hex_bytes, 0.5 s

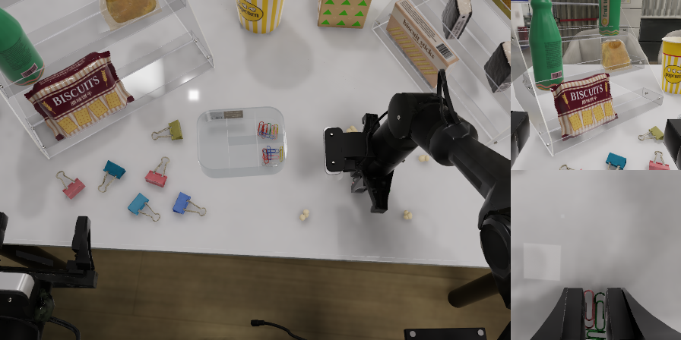R 172 831 305, -19 98 -5, 1 5 100, 11. L -277 672 183, 5 3 100, 100 6 -5, 90. Camera 850, 0 93 36, 100 0 0

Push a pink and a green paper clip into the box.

7F98018048028117F6E6F800800800800800800000
